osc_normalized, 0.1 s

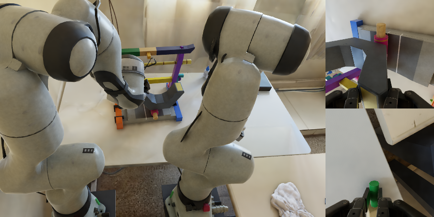R 232 -329 26, -23 39 -89, -85 37 37, 17. L 464 -58 156, 42 -47 -78, -6 84 -54, 40. Camera -317 -1 922, 66 -13 -74, -12 -99 7

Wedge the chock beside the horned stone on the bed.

[0.020, 0.028, 0.073, 0.001, -0.007, -0.045, 0.99, 0.000, 0.000, 0.000, 0.000, 0.000, 0.000, 0.99]
